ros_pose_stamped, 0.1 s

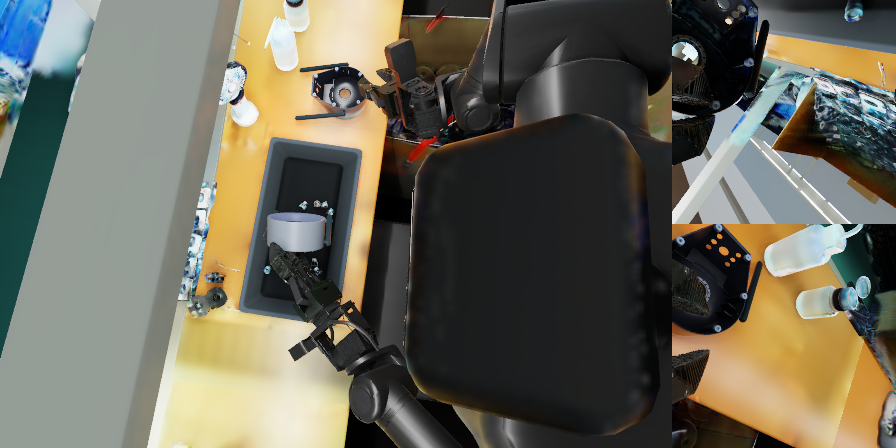R 174 -508 108, 44 -62 -64, -82 -58 0, 34. L 319 -72 178, 72 -69 -12, 48 36 80, 8. Camera 183 26 1014, 3 -19 -98, -99 -14 0
right_pose: {position: {x: 0.1744, y: -0.5078, z: 0.1084}, orientation: {x: 0.805, y: -0.418, z: 0.374, w: 0.193}}
right_gripper: {position: 0.0339}
left_pose: {position: {x: 0.3187, y: -0.0717, z: 0.1777}, orientation: {x: 0.563, y: 0.493, z: 0.058, w: 0.661}}
left_gripper: {position: 0.0078}

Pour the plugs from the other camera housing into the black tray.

right_gripper: {position: 0.0352}
left_pose: {position: {x: 0.3195, y: -0.0720, z: 0.1793}, orientation: {x: 0.563, y: 0.491, z: 0.058, w: 0.662}}
left_gripper: {position: 0.0000}
